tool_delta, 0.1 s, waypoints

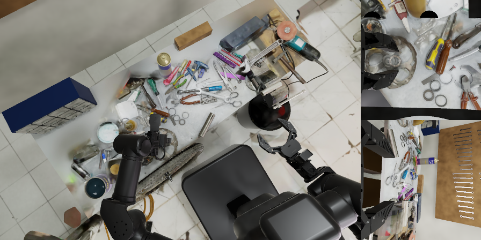R 391 955 71, -58 28 76, 79 -3 61, 108. L -95 1080 -2, 0 100 0, 100 0 -7, 52. Camera 1110, 0 100 9, 100 0 0

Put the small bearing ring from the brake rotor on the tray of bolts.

L500500506500500500499
